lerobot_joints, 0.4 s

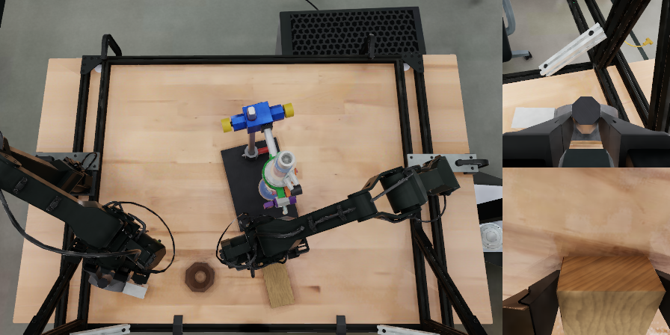R joints 20 134 101 -54 -16 96, -195 -49 18, -26 -7 -96, 25 -97 0, 60. L joints -34 85 45 -46 46 -113, -242 336 111, -62 37 -69, 31 93 22, 22. Camera -160 -3 949, 21 1 -98, 0 -100 -1
{"right_j1.pos": 20.3, "right_j2.pos": 134.2, "right_j3.pos": 101.2, "right_j4.pos": -54.5, "right_j5.pos": -16.4, "right_j6.pos": 95.7, "right_grip.pos": 75, "left_j1.pos": -34.3, "left_j2.pos": 84.9, "left_j3.pos": 45.5, "left_j4.pos": -46.1, "left_j5.pos": 46.0, "left_j6.pos": -113.3, "left_grip.pos": 27}

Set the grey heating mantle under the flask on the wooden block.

{"right_j1.pos": 20.7, "right_j2.pos": 132.6, "right_j3.pos": 102.3, "right_j4.pos": -57.1, "right_j5.pos": -16.4, "right_j6.pos": 95.4, "right_grip.pos": 23, "left_j1.pos": -33.9, "left_j2.pos": 83.4, "left_j3.pos": 48.7, "left_j4.pos": -51.2, "left_j5.pos": 45.2, "left_j6.pos": -112.6, "left_grip.pos": 0}
